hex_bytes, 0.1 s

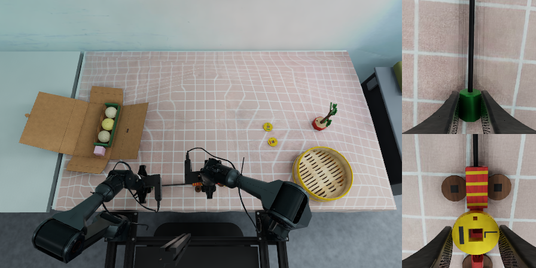R 20 975 154, -5 100 -1, -5 0 100, 41. L -213 994 140, 21 98 1, 7 0 -100, 19. Camera 1016, 0 94 35, 100 0 0

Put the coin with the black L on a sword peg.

806800828800800800B8E800800800800800800F36
